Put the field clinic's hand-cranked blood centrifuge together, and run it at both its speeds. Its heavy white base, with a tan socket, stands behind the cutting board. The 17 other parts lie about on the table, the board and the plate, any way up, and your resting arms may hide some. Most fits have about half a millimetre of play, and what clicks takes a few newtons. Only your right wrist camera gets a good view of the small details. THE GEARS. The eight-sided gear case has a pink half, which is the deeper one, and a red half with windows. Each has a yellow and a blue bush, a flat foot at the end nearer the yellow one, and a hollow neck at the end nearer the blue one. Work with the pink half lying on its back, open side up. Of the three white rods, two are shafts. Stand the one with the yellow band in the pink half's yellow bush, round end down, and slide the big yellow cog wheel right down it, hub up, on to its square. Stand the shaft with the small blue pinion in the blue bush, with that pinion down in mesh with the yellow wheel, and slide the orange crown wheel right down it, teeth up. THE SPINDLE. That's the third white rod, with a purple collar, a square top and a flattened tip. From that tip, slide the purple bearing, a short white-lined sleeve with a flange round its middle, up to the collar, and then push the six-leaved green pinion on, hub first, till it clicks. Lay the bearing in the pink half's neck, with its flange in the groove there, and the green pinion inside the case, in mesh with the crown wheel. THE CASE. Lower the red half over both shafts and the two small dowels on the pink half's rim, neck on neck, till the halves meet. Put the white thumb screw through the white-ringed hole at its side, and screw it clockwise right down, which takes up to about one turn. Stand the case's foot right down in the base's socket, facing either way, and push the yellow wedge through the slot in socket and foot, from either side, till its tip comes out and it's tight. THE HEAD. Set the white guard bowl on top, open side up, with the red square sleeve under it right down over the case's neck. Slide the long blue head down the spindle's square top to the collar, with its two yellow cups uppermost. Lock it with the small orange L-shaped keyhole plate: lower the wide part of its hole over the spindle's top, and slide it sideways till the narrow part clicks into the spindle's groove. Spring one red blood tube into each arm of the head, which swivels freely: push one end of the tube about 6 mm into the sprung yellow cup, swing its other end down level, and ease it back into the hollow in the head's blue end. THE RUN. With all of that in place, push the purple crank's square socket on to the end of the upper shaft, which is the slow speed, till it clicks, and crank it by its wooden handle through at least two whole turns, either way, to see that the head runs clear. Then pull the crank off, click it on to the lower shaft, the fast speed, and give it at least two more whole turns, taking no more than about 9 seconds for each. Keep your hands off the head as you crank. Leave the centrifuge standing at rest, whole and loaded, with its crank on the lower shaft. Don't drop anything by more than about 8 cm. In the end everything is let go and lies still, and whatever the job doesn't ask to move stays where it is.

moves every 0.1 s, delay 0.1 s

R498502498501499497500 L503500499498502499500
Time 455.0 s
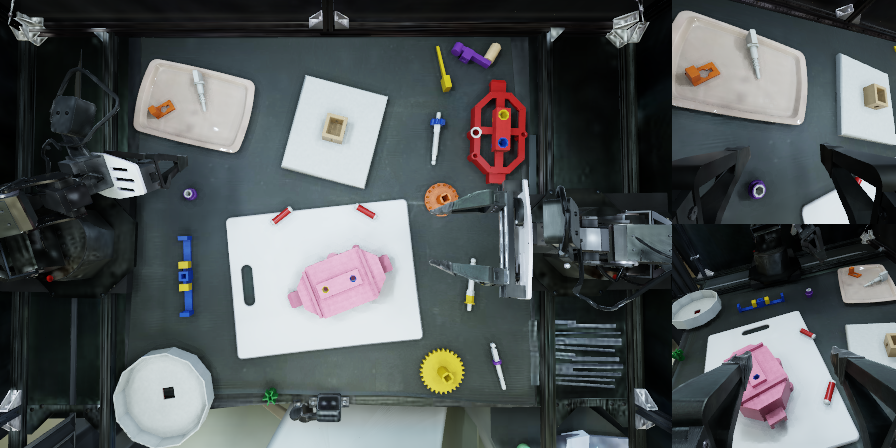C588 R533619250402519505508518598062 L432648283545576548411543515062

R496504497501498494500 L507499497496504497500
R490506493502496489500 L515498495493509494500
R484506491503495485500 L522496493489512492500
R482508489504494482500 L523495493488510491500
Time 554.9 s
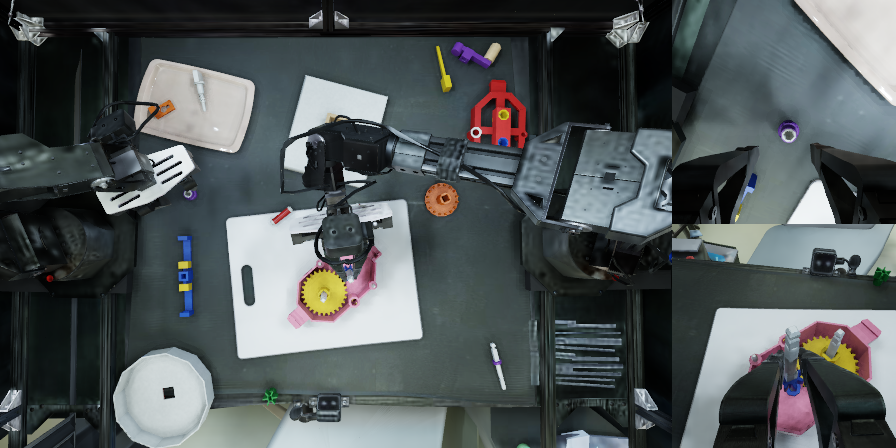C588 R508643232516542411401502483010 L430663269500600501413501451045

R496500495
R496500496
R497501495
R497502496
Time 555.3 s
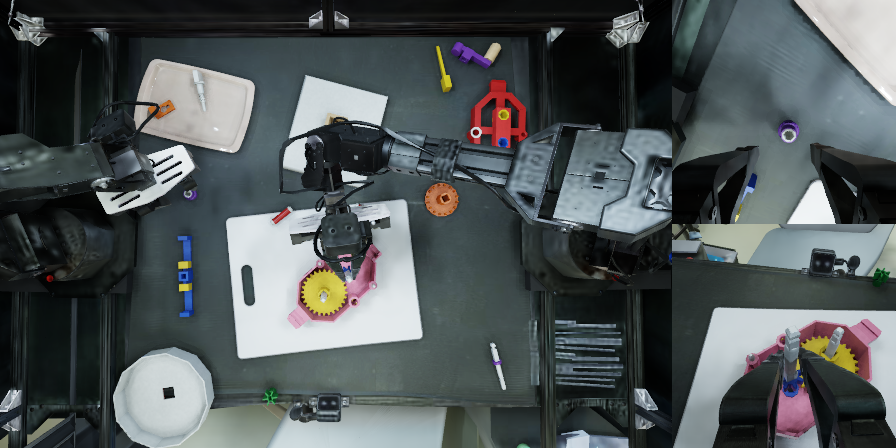C588 R508644232516541410401501483010 L430663269500600501413501451045

R497501495
R498501495
R498499496
R499498495
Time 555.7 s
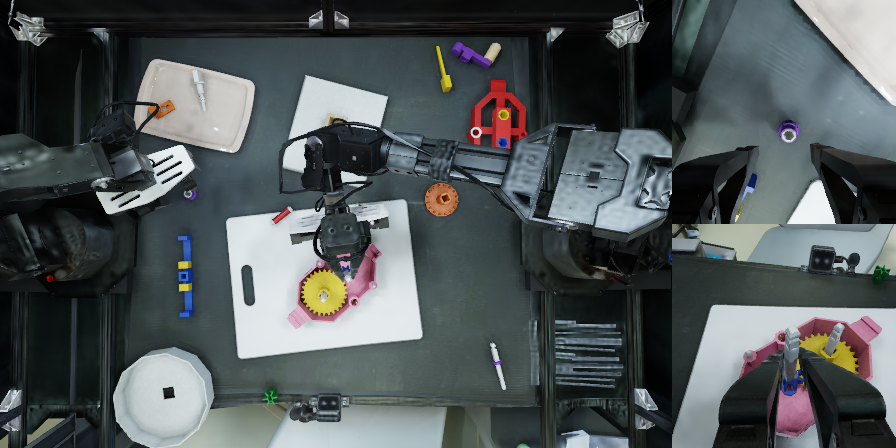C588 R507646232516541410401501483010 L430663269500600501413501451045

R498498496
R499497496
R499497496
R499497495
R499497496
R499496496
R499496495
R499496496
R499496495
R499496496
R499497497
R499497499
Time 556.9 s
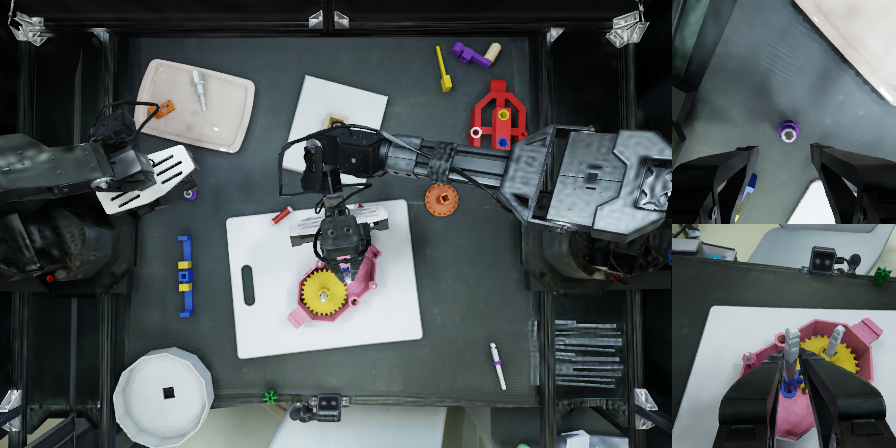C588 R507646231516541410402501483010 L430663269500600501413501451045

R499498499
R498498500
R499498499
R499498500
R499498500
R499498500
R499498500
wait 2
R499499500
R499500500500499500491
R499502501500498500491
R500505501500497499491
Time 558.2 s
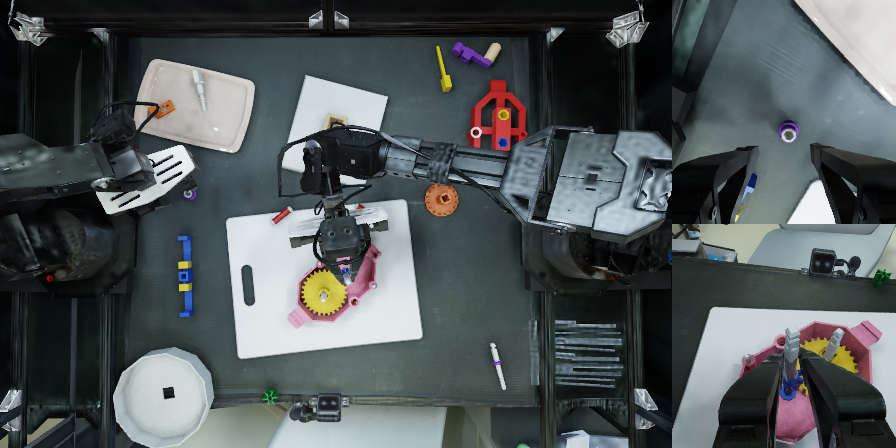C588 R507645231517540410402500482010 L430663269500600501413501451045

R501510501500497499491
R501511500500497499491
R500512501
R500512501
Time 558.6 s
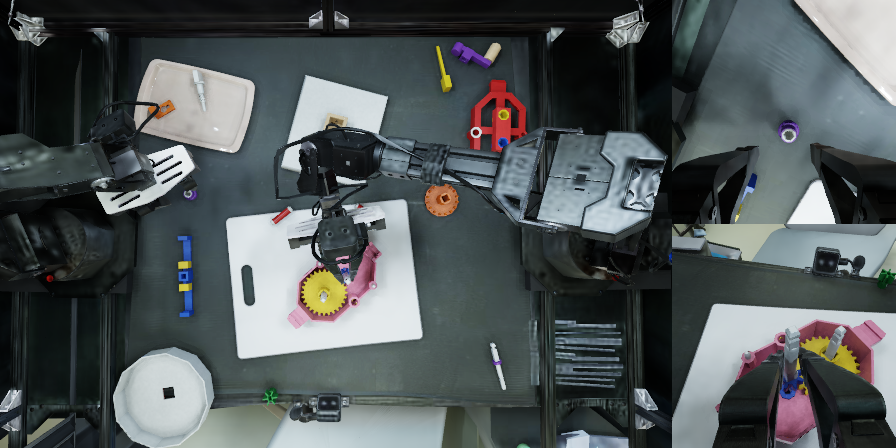C588 R507647231519540410402500479010 L430663269500600501413501451045

R500511501
R500510501
R500511500
R500509501
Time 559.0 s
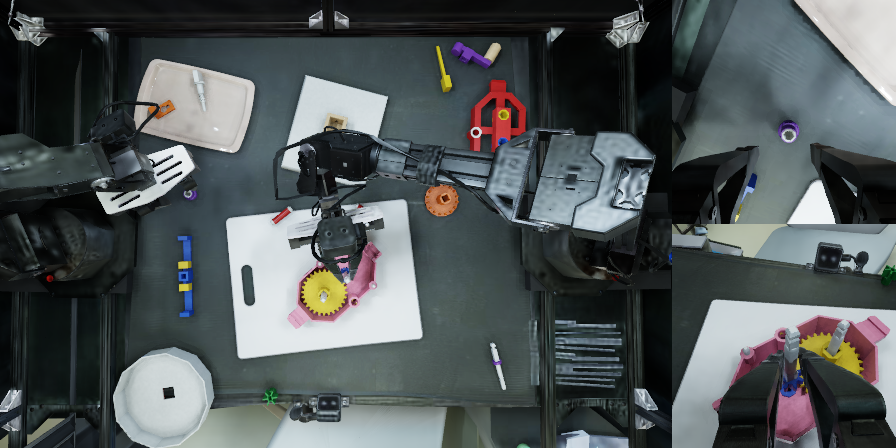C588 R507650231520540411402501479010 L430663269500600501413501451045

R500506500
R501505500
R501505500
R501505500
R501505500
R501505500
R501505501
R501505500
R501504500
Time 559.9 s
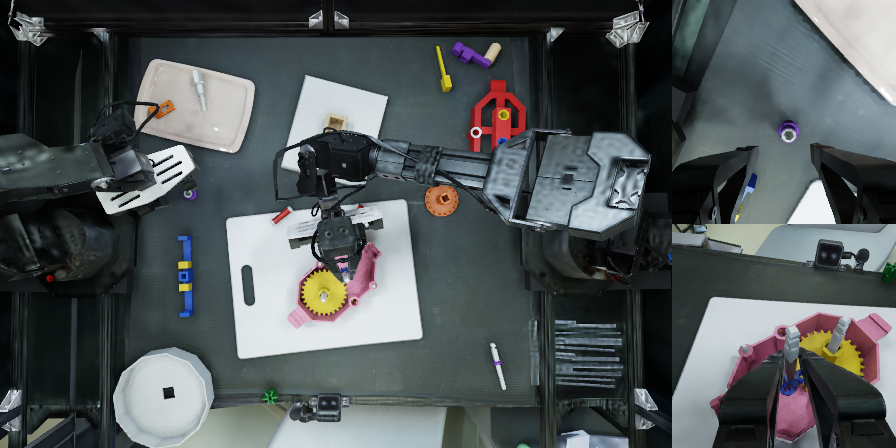C588 R507651231520540411402501479010 L430663269500600501413501451045

R500502501
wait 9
R501500500
hold
R501502500
R501503499501499499491
R501505500
R501506499502499499491
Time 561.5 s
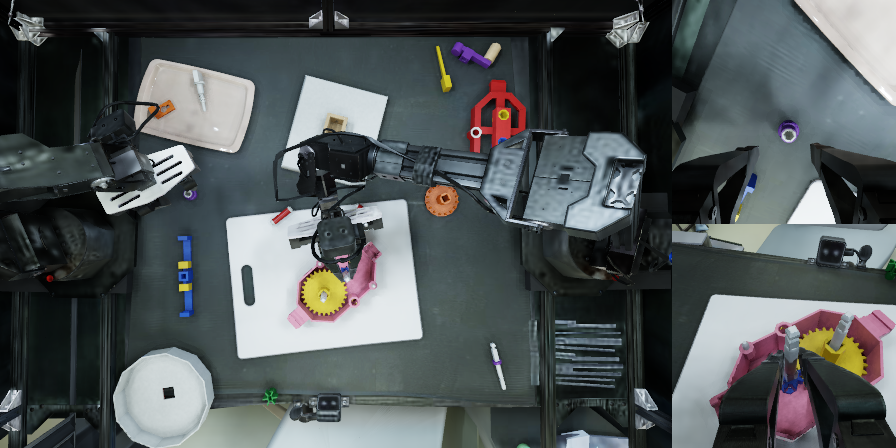C588 R507652231521541411402501478010 L430663269500600501413501451045

R500507499
R500507498502500500491
R500508500
R500508501499501500491
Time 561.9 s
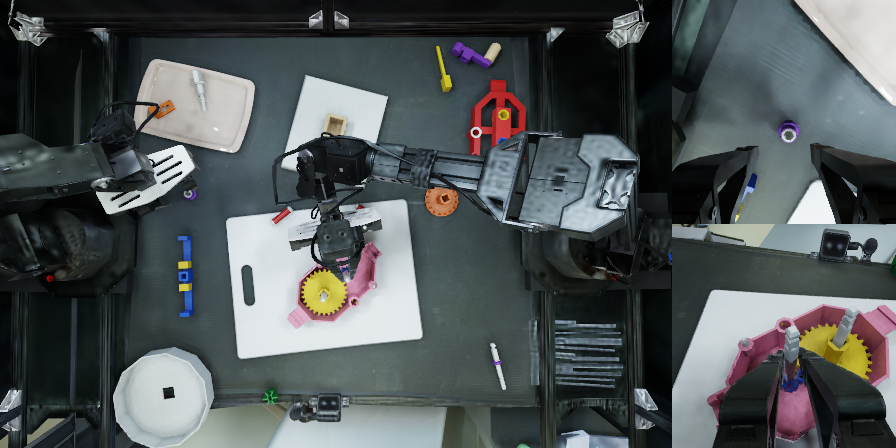C588 R507654231521542412403502477010 L430663269500600501413501451045

R500507502
R500506502498502500491
R500505503497502500491
R500504502
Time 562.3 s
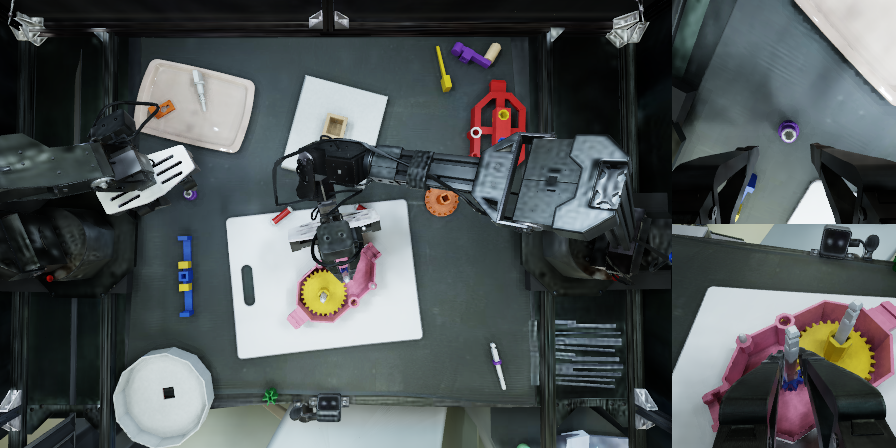C588 R507656230521541411403502477010 L430663269500600501413501451045

R501502503
R501501503
R501501503
R501501503
R501501503
R501500503
R501501502
R501500502
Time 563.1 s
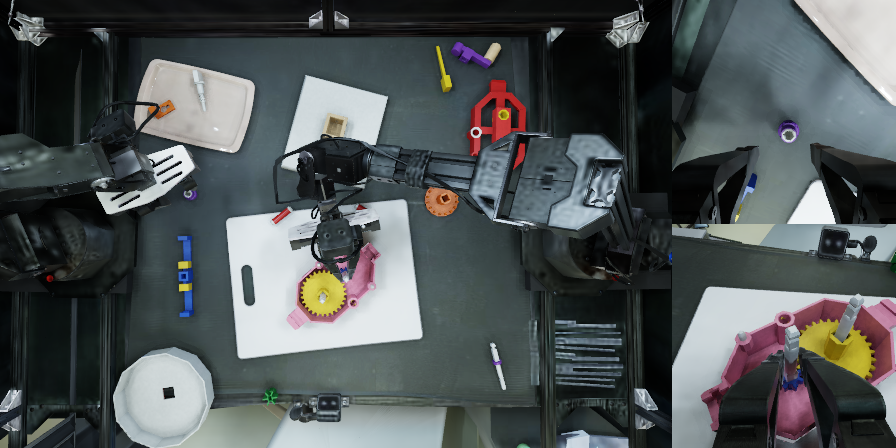C588 R507657230521540411402501478010 L430663269500600501413501451045

hold
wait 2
R500500501501500500509
hold
R500501501500500500514
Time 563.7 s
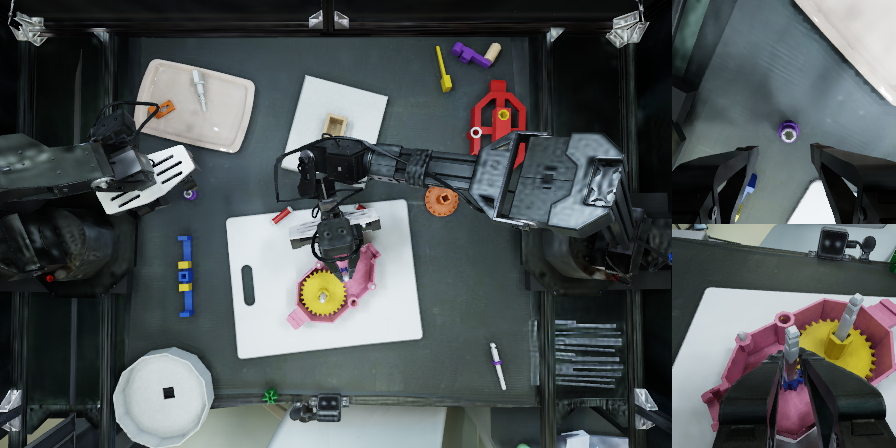C588 R507657230520539410402501478010 L430663269500600501413501451045

R500500501500500500513
R498496508500500500508
R497493514
R499490525503500501500
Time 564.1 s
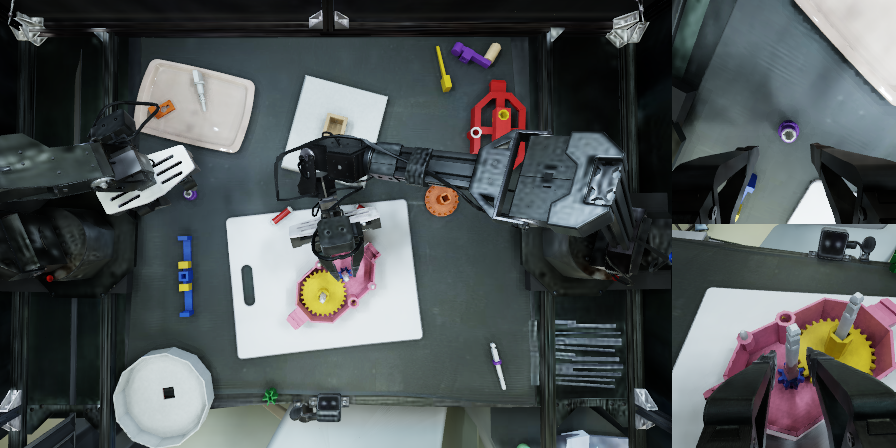C588 R507656232521539410402501478022 L430663269500600501413501451045

R504489533505501501500
R515491533510502502506
R524491531513502503506
R526493523513502503500
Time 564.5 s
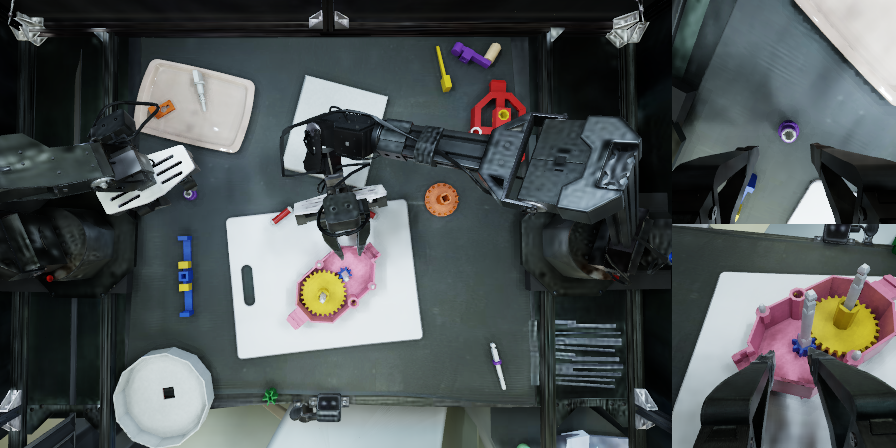C588 R512655243519546413402503480027 L430663269500600501413501451045

R529496521514502503506
R532497520515502503506
R533497522516502504500
R535499523516502503506
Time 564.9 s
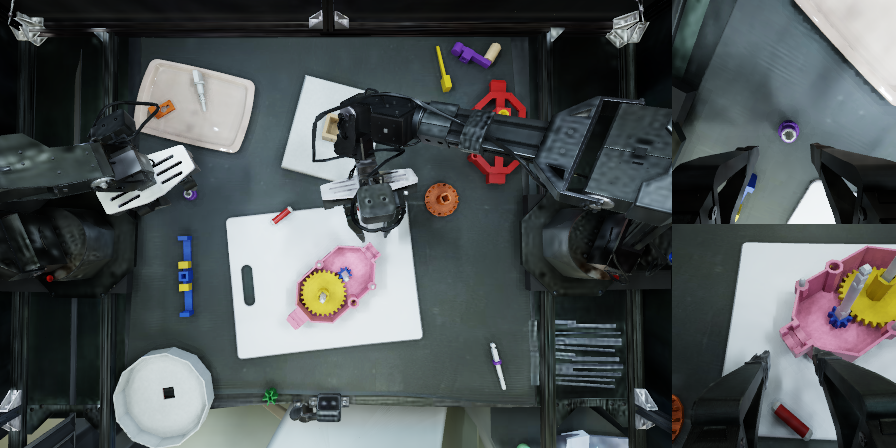C588 R522655250515560422401503484032 L430663269500600501413501451045

R536499523516502503505
R535500523516502503500
R535500523516502503500
R535501523516502503500
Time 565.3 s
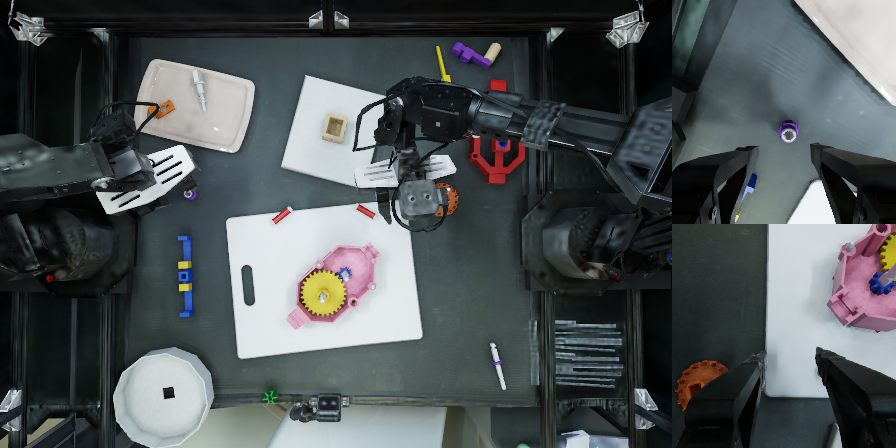C588 R533655257511572432401503487037 L430663269500600501413501451045

R535501522516502502500
R534501522515502502500
R530502519513502502500
R526502517511502502500
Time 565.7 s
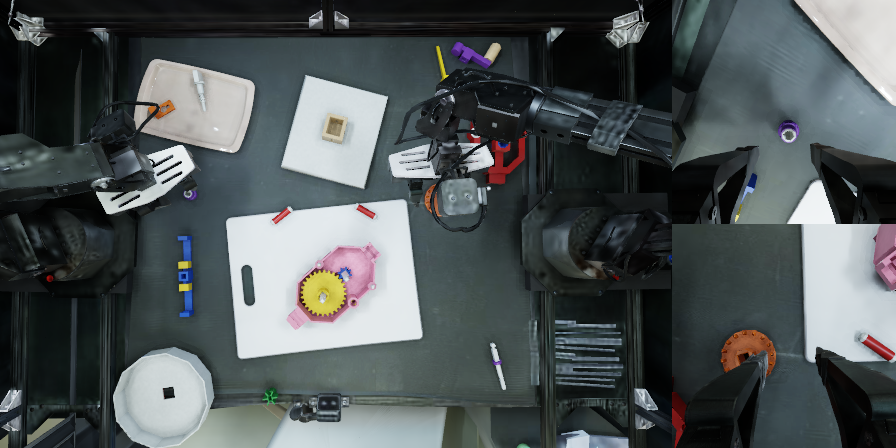C588 R545655265507584445400502490037 L430663269500600501413501451045

R522503514510501501500
R514502509507500501500
R511504507505500501500
R510506505504500500500
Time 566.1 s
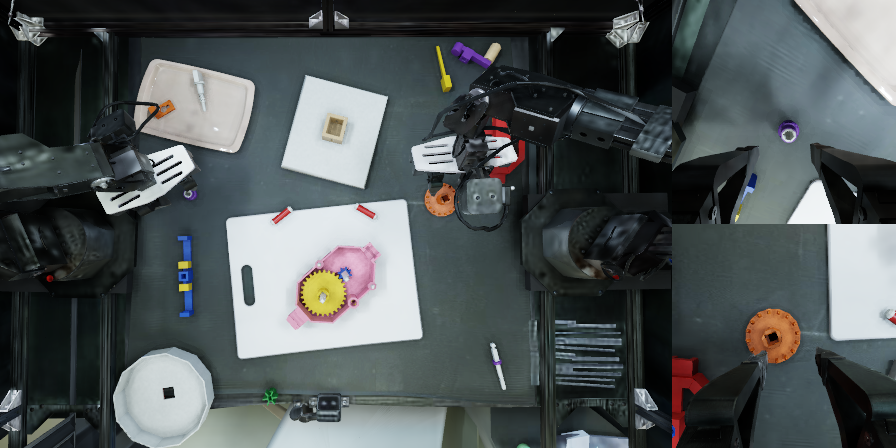C588 R551655269504589454400500492037 L430663269500600501413501451045

R509507505504500500500
R509506504504500500500
R507505504503500500500
R504506502
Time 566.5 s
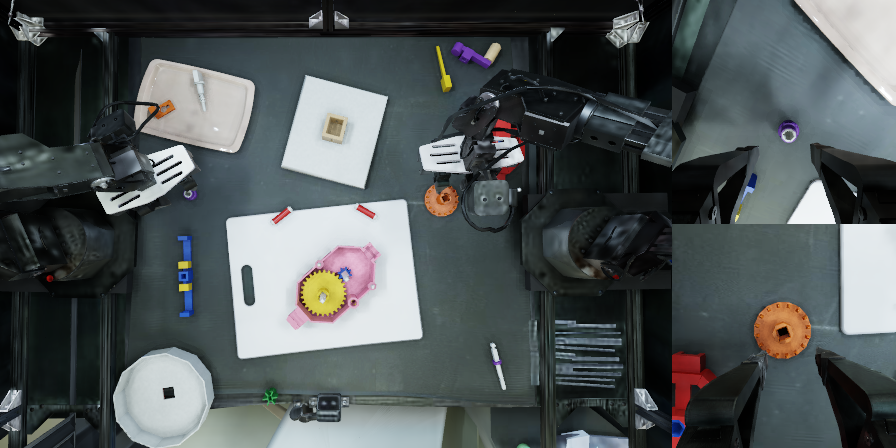C588 R554657271503591458400500493037 L430663269500600501413501451045

R502508500
R501508499
R501507499
R501505499
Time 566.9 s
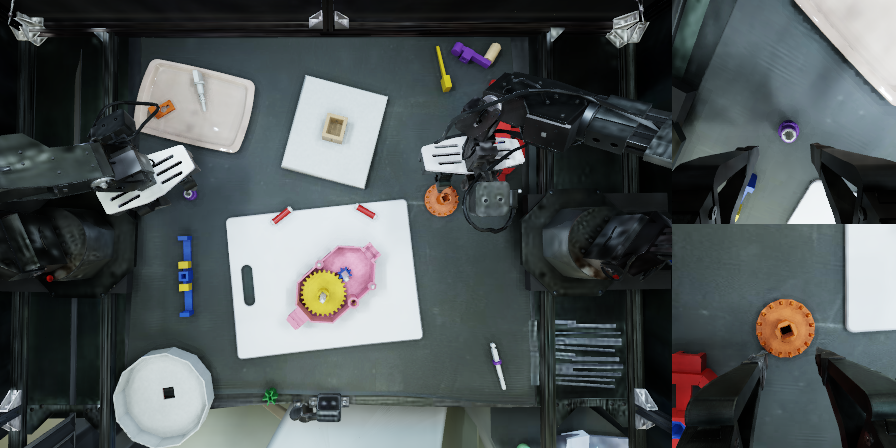C588 R555659271502591459400500494037 L430663269500600501413501451045

R501504499
R501504499
R501504499
R501504499
R501504499
R501504499
R501503499
R501502499
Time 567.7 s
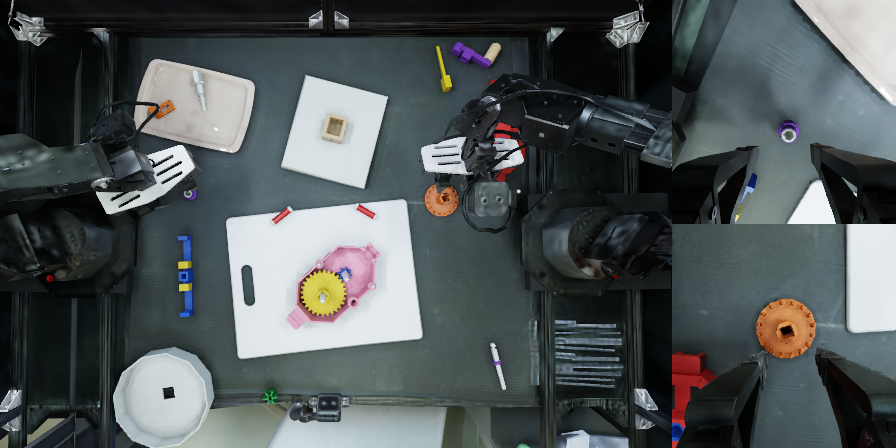C588 R555659271503591459400500493037 L430663269500600501413501451045

hold
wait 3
R500501499500496500500
R499502499500493500500
R499503498501487500500
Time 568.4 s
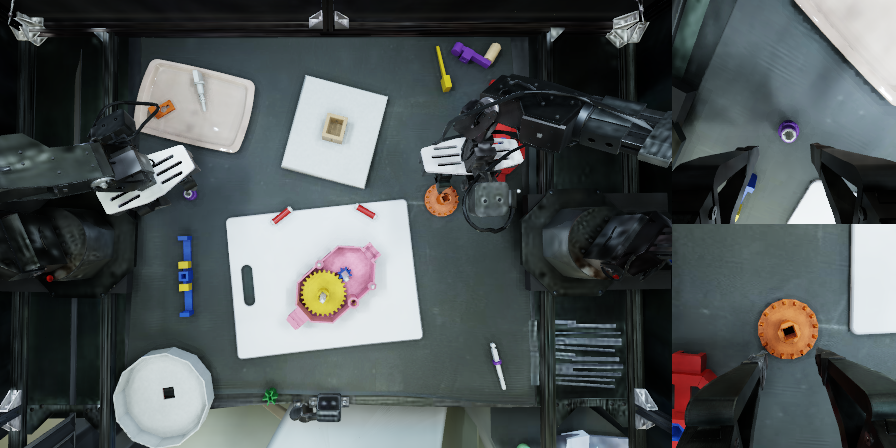C588 R555660271504591459400500491037 L430663269500600501413501451045

R497504499501482500500
R495505499501480501500
R496507499500480500500
R497510498500487501500
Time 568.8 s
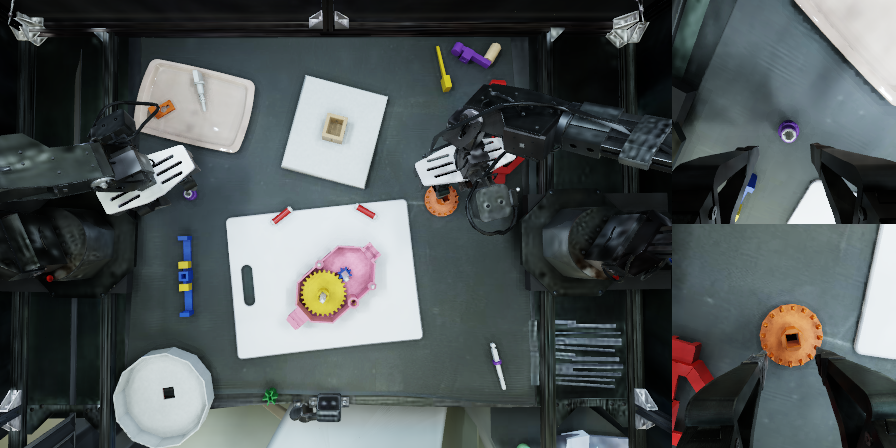C588 R556663269515591461406501467037 L430663269500600501413501451045

R498512498501493501500
R498511498501497501500
R500508498
R501507498
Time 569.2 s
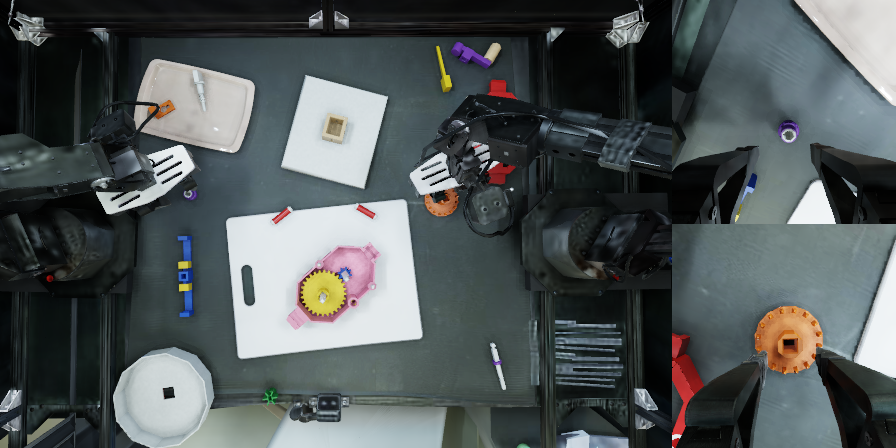C588 R555666269516591462408500461037 L430663269500600501413501451045

R501506497
R501508497
R500505498
R501505497
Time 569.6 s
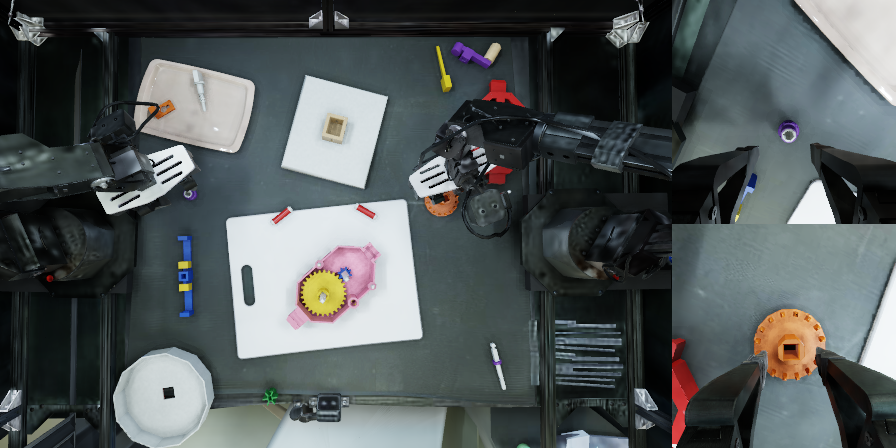C588 R555669268516591462408501461037 L430663269500600501413501451045

R501506497
R500505497
R500502498
R500501498500500500464
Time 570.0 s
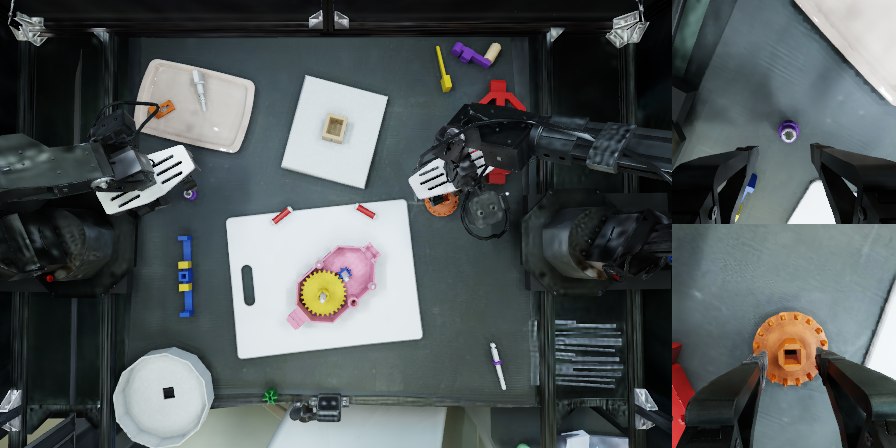C588 R556671268516591462408500461037 L430663269500600501413501451045

R500500498500500500464
R500500498500500500477
R500500499500500500481
R500500499500500500481
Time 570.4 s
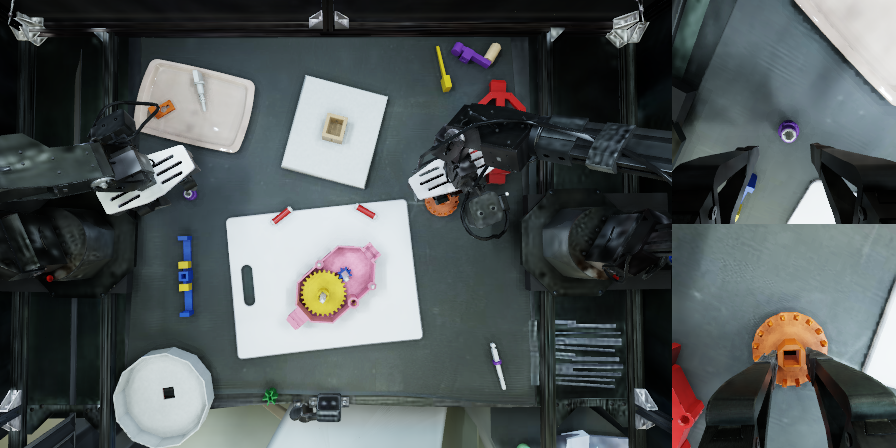C588 R556671268516591462408501461020 L430663269500600501413501451045

R500500499500500500481
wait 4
R500494499
R500489499
R496476497
R492465497
R477461492501498501490
R466461487501497501490
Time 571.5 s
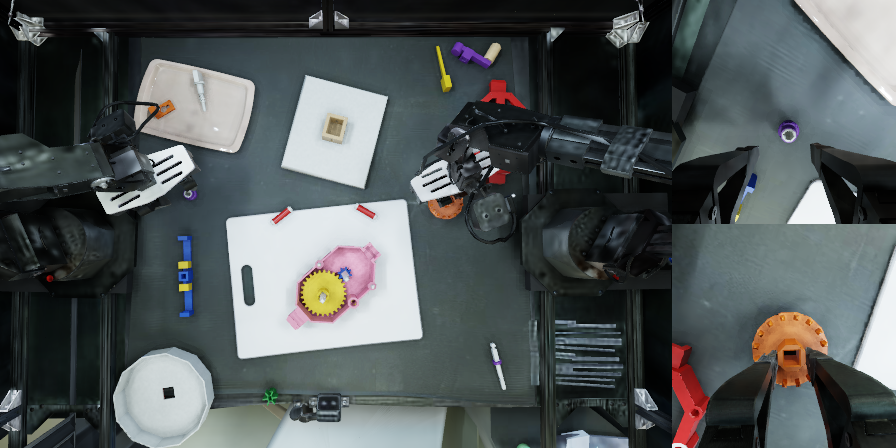C588 R555664266518590461408502461020 L430663269500600501413501451045

R461466483501496502490
R461471483500496502490
R462475484500497502490
R473483490
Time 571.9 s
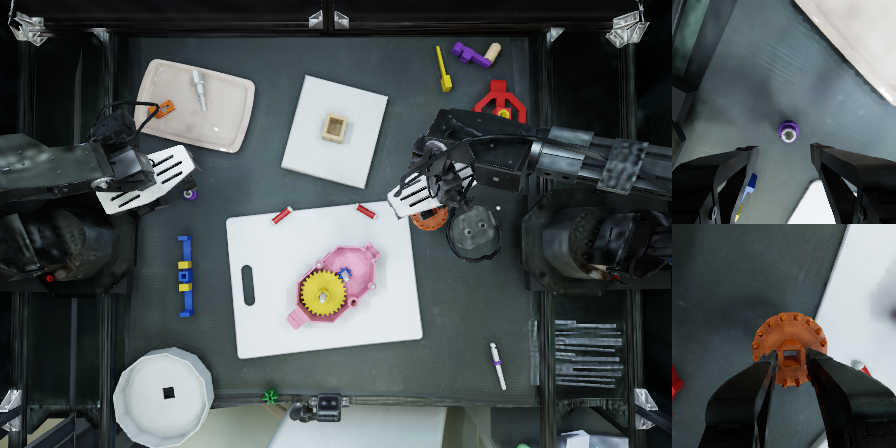C588 R543654260519591463410501457020 L430663269500600501413501451045

R473483490500498501490
R469481488
R463477485500498501490
R473482489
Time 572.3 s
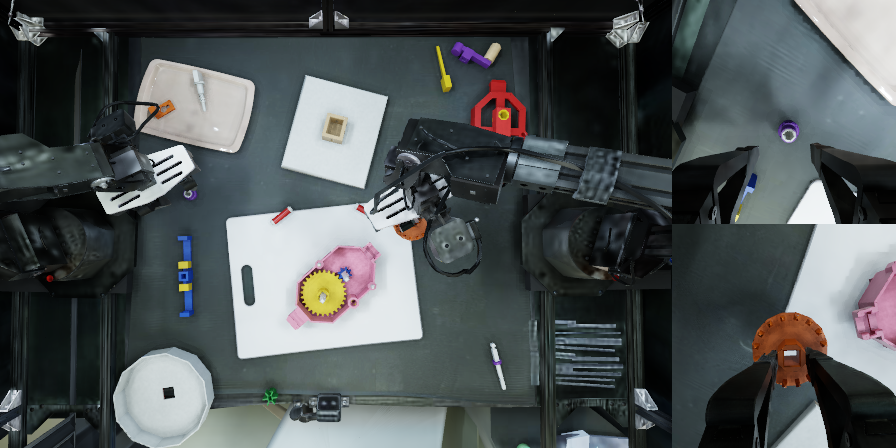C588 R534649255521591463411502455020 L430663269500600501413501451045

R473482488500498502490
R469480488500498502490
R464476484500497502490
R474481487500498502490
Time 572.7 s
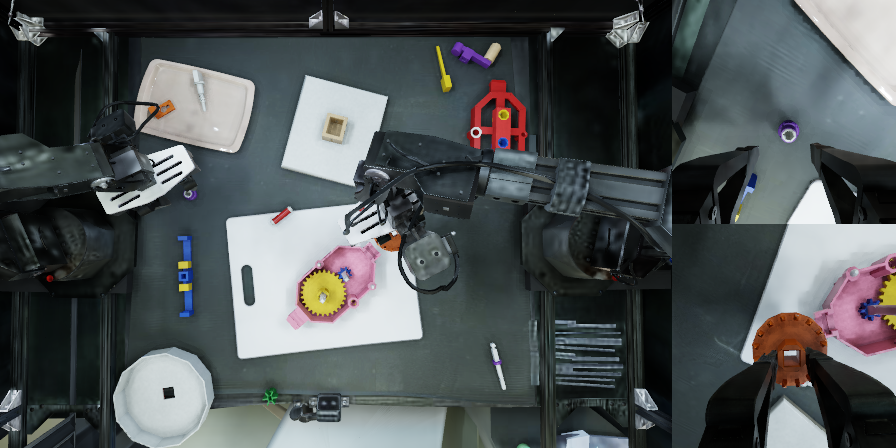C588 R525644251522591464412502452020 L430663269500600501413501451045

R474481488500498502490
R469478488500498502490
R464475485
R475481487
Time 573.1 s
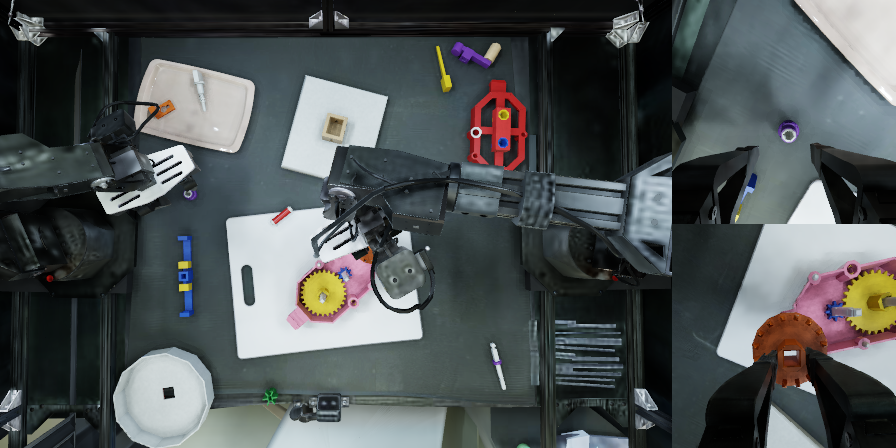C588 R516639246523590464414502449020 L430663269500600501413501451045

R478482489500498502490
R477483491
R477482490500498502490
R483484492
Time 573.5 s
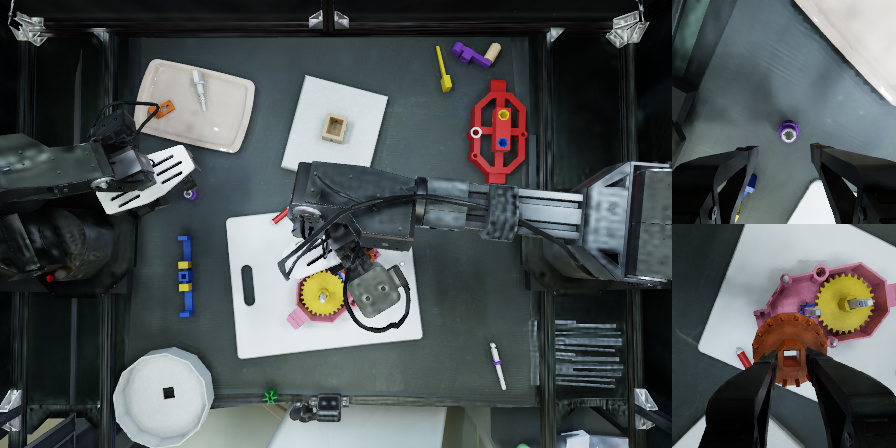C588 R507635241525590465415502447020 L430663269500600501413501451045

R485486493
R486488495
R488489495
R492492497
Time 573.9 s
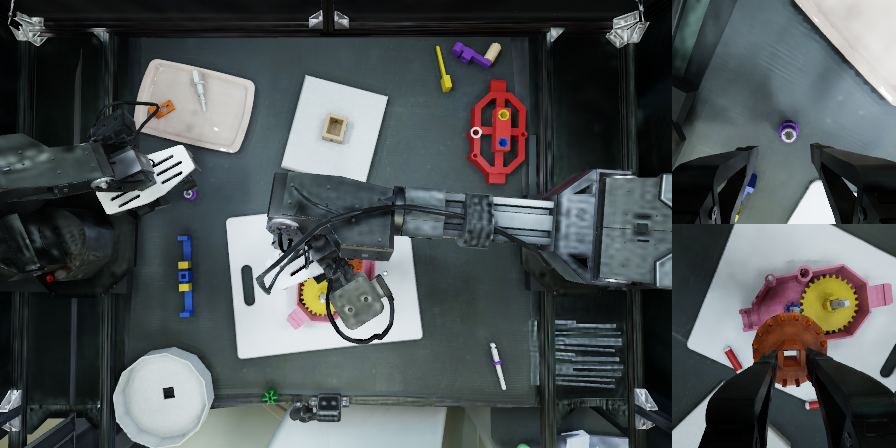C588 R504634240525590465416503446020 L430663269500600501413501451045

R495494499
R496496499
R497497500
R498499500
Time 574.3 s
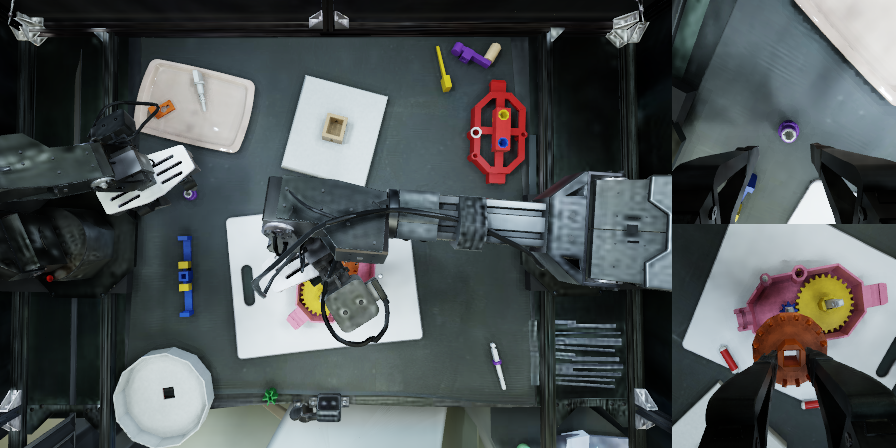C588 R503634239524591465416502446020 L430663269500600501413501451045

R499500500
R499499500
R499499500
R499497500
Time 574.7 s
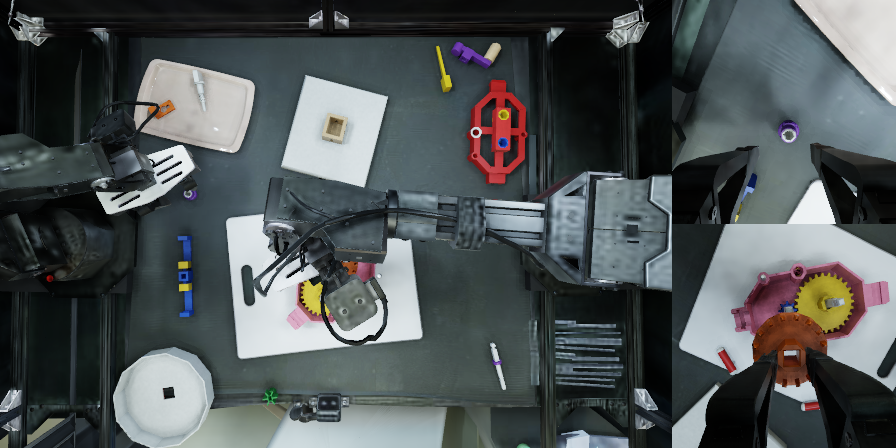C588 R503636239524590465415502447020 L430663269500600501413501451045

R499495500
R499495500
R499495500
R499495500
R499495500
R499495500
R499495500
R499495500
R499495500
R499495500
R500496500
R500496500
R500496501
R500496501
R500496501
R500496500
R500497499
R502499497
R505502492
R507505487500500502490
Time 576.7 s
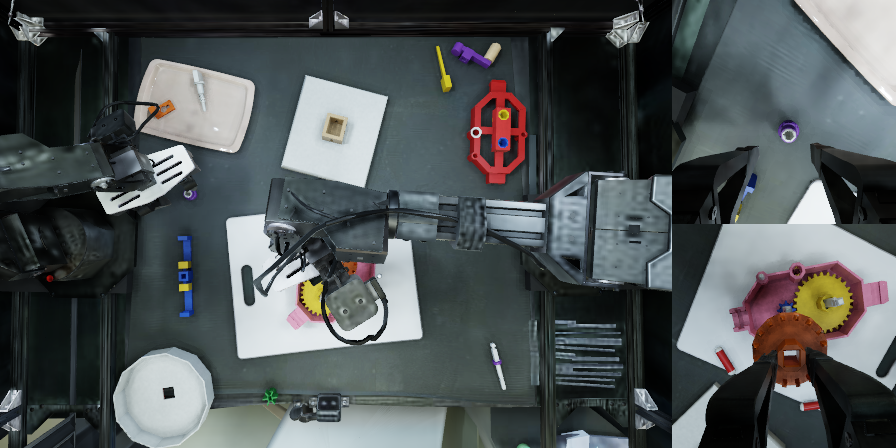C588 R503637238523591465415501447020 L430663269500600501413501451045

R508508485
R509509484499501501490
R508509487
R507508489
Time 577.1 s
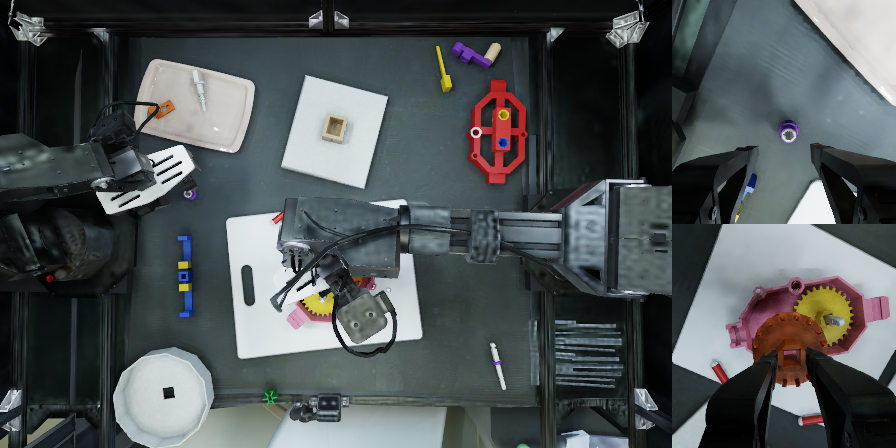C588 R505640234522591464415500447020 L430663269500600501413501451045

R505508493500501501490
R503508496
R502508498
R501509499
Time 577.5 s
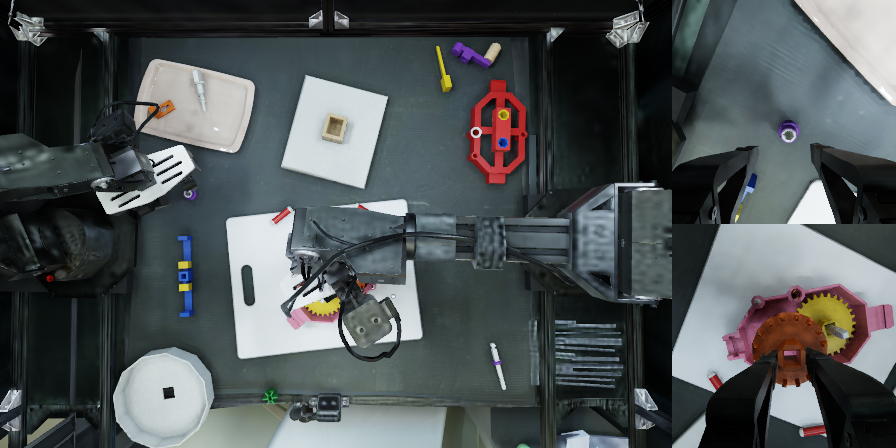C588 R506643232521591464415499447020 L430663269500600501413501451045

R501515500
R501521500
R502528499
R502532499
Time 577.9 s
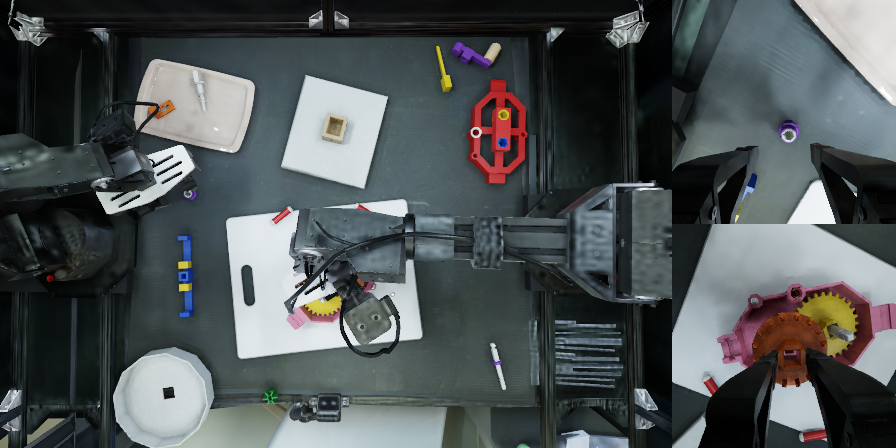C588 R506647232519591464415497447020 L430663269500600501413501451045

R502526500
R502524500
R503523500
R503522499
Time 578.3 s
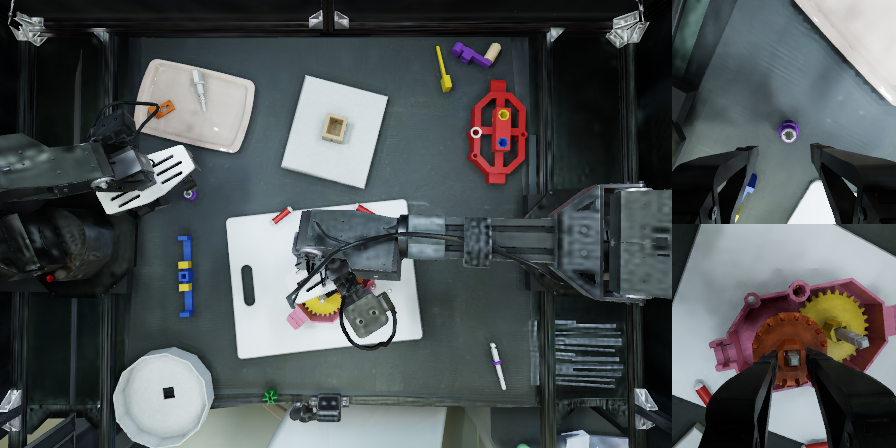C588 R506653232519591464415497447020 L430663269500600501413501451045

R502519499
R502517499
R503516499
R503516500
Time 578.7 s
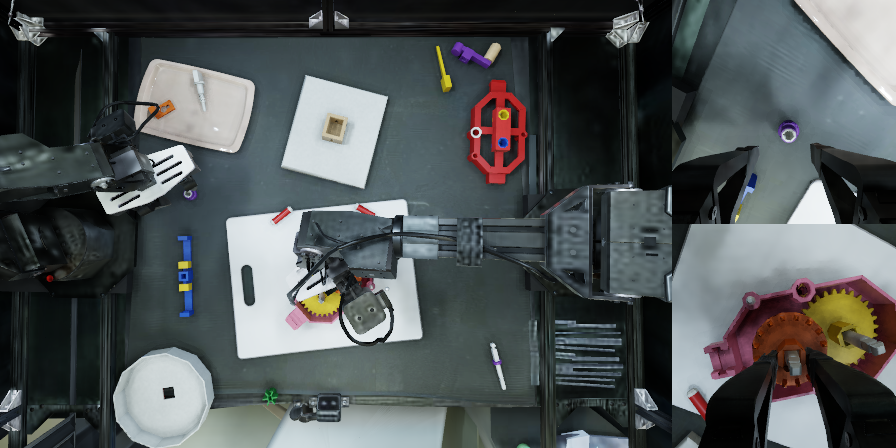C588 R506657232519591464415497447020 L430663269500600501413501451045

R503517500
R503517499
R503515500
R503515500
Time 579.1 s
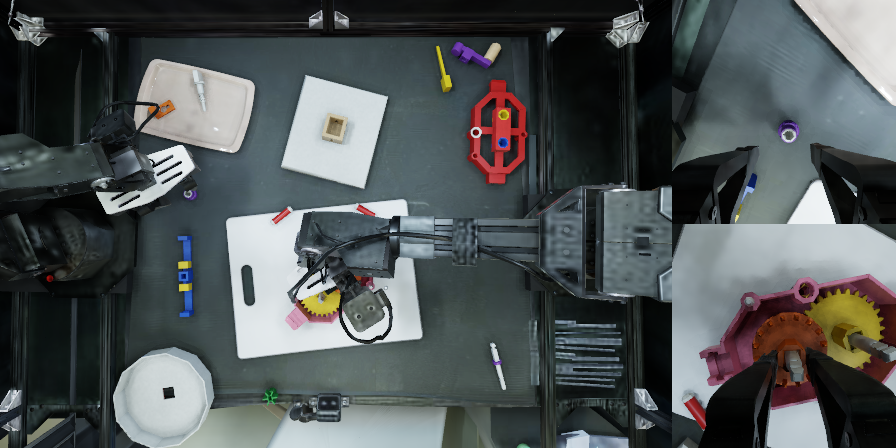C588 R506660232519591464415497447020 L430663269500600501413501451045

R503511500
R503509500
R503508500
R503508500
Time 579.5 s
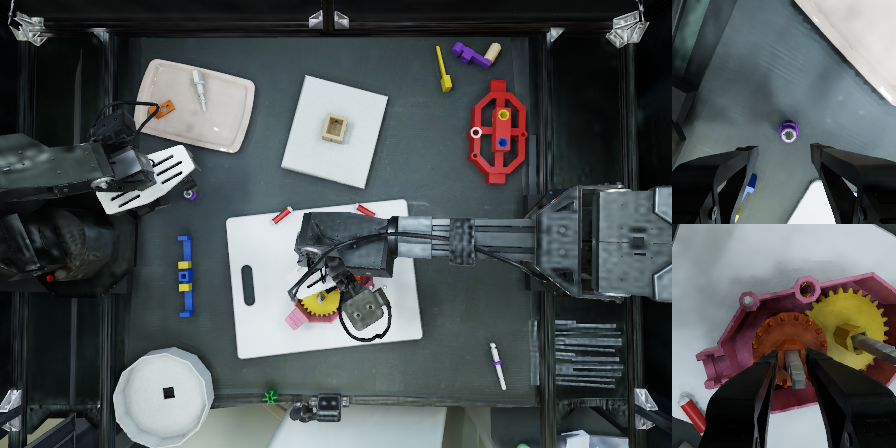C588 R506661232519591464415497447020 L430663269500600501413501451045

R503508500
R503508500
R503506500
R502503500
R502503500
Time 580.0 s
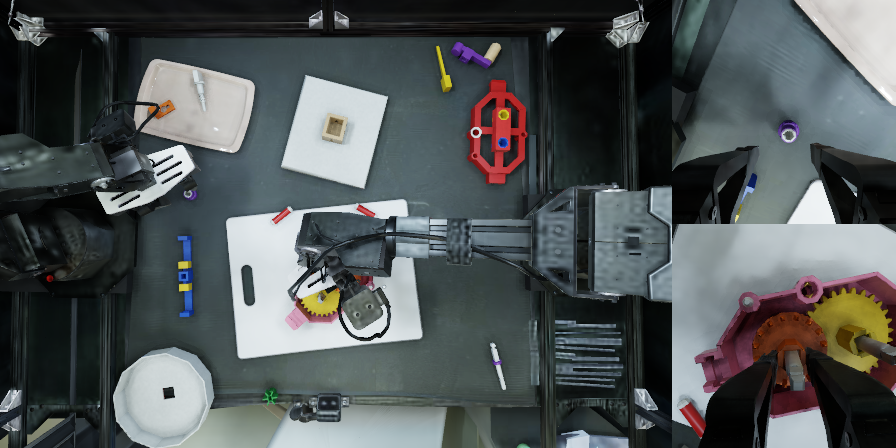C588 R506662232520591464415498448020 L430663269500600501413501451045

R502503500
R502503500
R502503500
R501503500
R501503500
R501502500
R501502500
R501502500
R501502500
R501502500
R501502500
R501502500
R501502500
R501502500
R501502500
R501502500
hold
R500501500500500499514
R500501500500500500512
R499494504500500500510
R495482506
R492469511
